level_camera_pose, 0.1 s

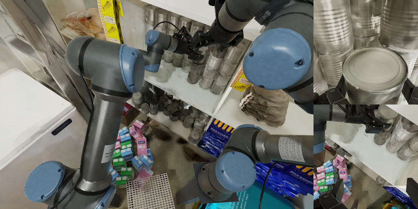R 198 344 486, 0 88 48, 100 -3 5, 88. L 263 546 745, 91 38 18, 20 0 -98, 75. Camera 767, 3 82 57, 100 -4 0
R550586372500588548600497505088 L566636436591538518520500402075

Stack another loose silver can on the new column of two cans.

L566637437591538518520500402040
